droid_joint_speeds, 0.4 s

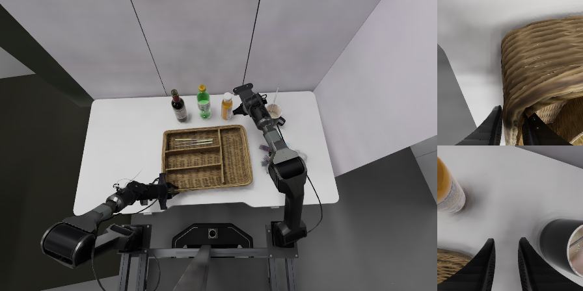R joints 19 126 -111 -14 57 5, 521 -186 159, 44 -5 -90, 26 -95 18, 19. L joints -21 81 -19 -68 28 -52, 175 140 68, 15 -52 -84, 99 7 13, 17. Camera 29 -39 1012, 35 -1 -94, -2 -100 1

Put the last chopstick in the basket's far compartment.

[-0.26, 0.06, -0.11, 0.00, -0.01, 0.33, 0.80, 0.00, 0.00, 0.00, 0.00, 0.00, 0.00, 0.92]
